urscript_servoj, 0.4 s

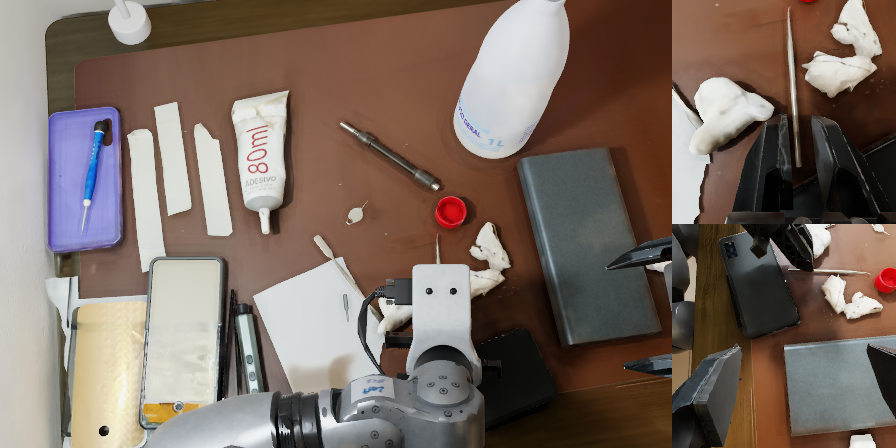R joints 25 -85 -9 1 43 -20 71, 170 -240 113, 12 69 -71, 99 -14 3, 79. L joints -51 9 -78 -8 -94 8 85, 214 -102 21, 56 -26 -78, -24 -96 15, 15. Camera 105 29 712, 31 -7 -95, -21 -98 0
servoj([0.4312, -1.4877, -0.1492, 0.0182, 0.7447, -0.3537, 1.2343]) # right
rq_move(4) # right
servoj([-0.8912, 0.1529, -1.3553, -0.1419, -1.6375, 0.1369, 1.4801]) # left
rq_move(208) # left

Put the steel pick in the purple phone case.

rq_move(0) # right
servoj([-0.8728, 0.1352, -1.3876, -0.0690, -1.5936, 0.1194, 1.4208]) # left
rq_move(211) # left
